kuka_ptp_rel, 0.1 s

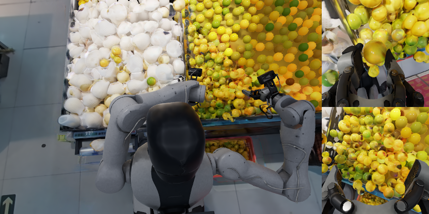R joints 24 27 14 -117 14 -18 63, 356 -451 322, 77 29 -57, 37 -93 2, 121. L joints 127 107 -149 -80 -97 40 -17, 397 -196 203, 38 -26 -89, -27 -95 16, 36. Camera 22 31 1172, 29 -2 -96, -9 -100 -1

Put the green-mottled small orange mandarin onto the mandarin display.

L: PTP_REL {A1 2.68, A2 3.89, A3 1.43, A4 5.69, A5 4.08, A6 -3.06, A7 -3.10}
L: GRIP(22.9)
